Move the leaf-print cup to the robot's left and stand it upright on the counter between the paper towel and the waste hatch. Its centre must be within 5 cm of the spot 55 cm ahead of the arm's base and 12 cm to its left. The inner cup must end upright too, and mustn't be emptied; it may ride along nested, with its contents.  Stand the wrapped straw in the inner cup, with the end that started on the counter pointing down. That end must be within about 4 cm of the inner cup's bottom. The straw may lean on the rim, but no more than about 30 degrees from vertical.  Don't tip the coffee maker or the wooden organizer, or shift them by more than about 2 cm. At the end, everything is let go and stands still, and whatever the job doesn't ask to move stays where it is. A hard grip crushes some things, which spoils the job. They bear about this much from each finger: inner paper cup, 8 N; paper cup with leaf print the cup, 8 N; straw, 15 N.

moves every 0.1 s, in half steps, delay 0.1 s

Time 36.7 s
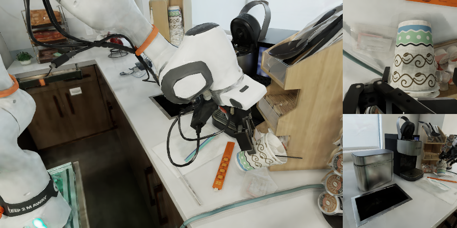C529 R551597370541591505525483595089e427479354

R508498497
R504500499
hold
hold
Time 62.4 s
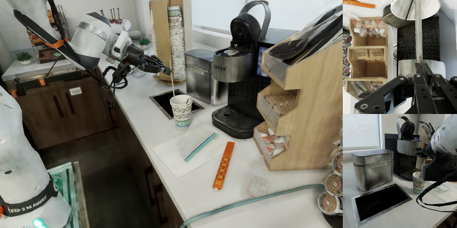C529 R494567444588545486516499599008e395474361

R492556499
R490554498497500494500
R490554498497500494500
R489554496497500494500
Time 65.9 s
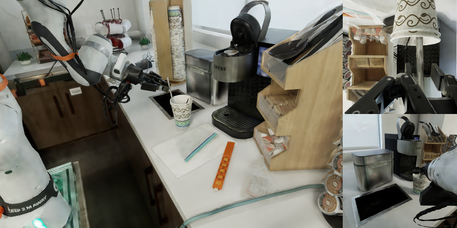C529 R491580444591539486515500599034e403475367

R432454506
R422448504
R419446500
R434458492
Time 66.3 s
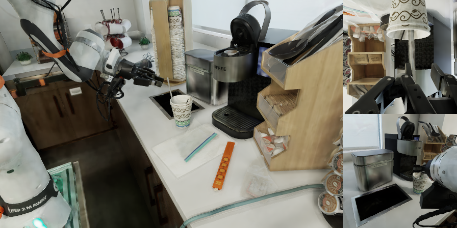C529 R482574448591539487515498599034e398474365

R450470487
R469486484
R483496484497504505500
R489502483497504505500
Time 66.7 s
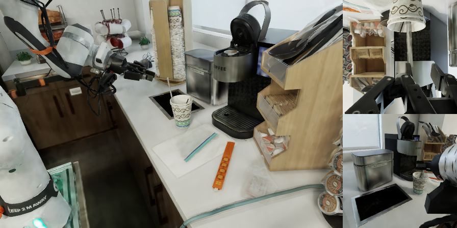C529 R477569448592538488514497599034e393474362

R492506485495504505500
R492506487495502505500
R492504487495502505500
R493502491
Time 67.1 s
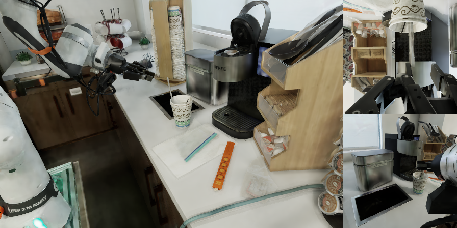C529 R476570447591539487515499599034e392474362

R495500495
R497500496
hold
hold
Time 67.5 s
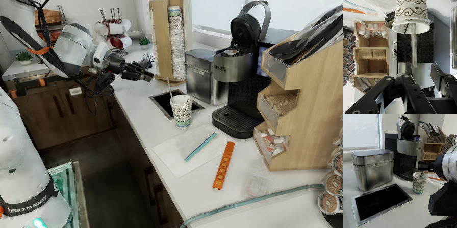C529 R475570446591539486515500599034e391474361

hold
hold
hold
R499502504
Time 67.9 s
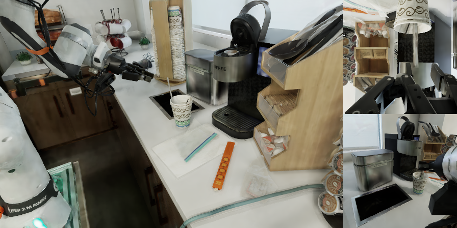C529 R476570446591539485516500599034e391474361

R501502504
hold
hold
hold
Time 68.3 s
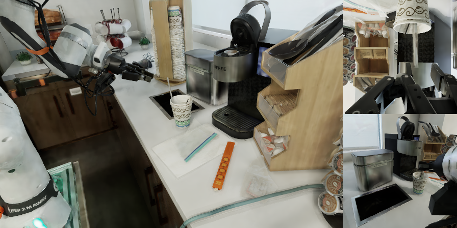C529 R476570446591539486516500599034e391474361

hold
hold
hold
hold
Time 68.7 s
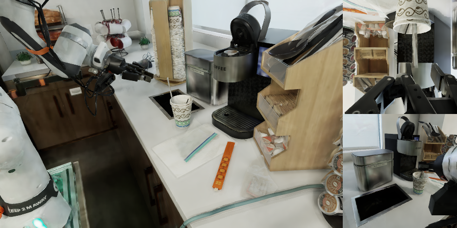C529 R476570446591539486515500599034e391474361

hold
hold
hold
hold
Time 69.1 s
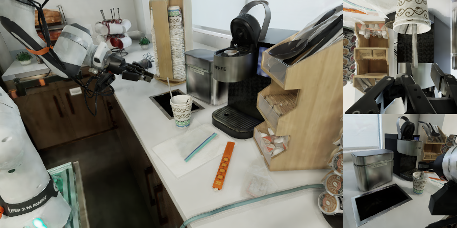C529 R476570446591539486515500599035e391474361

done
